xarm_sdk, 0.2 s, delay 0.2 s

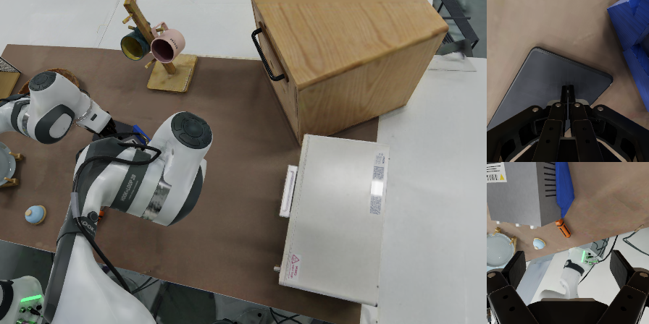R 390 -158 243, -14 62 -77, -70 -61 -36, 87. L 588 126 22, 0 0 -100, -91 -41 0, 4. Camera 254 -572 924, 31 24 -92, 20 -96 -18
right.set_servo_cartesian([389.6, -157.7, 243.3, -154.8, 31.7, -35.1])
right.set_gripper_position(849)
left.set_servo_cartesian([588.4, 126.2, 21.8, -179.9, 0.1, -65.9])
left.set_gripper_position(39)

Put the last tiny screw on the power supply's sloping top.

right.set_servo_cartesian([389.7, -157.7, 243.2, -154.8, 31.6, -35.2])
right.set_gripper_position(850)
left.set_servo_cartesian([587.8, 116.5, 87.7, -179.9, 0.1, -63.8])
left.set_gripper_position(4)
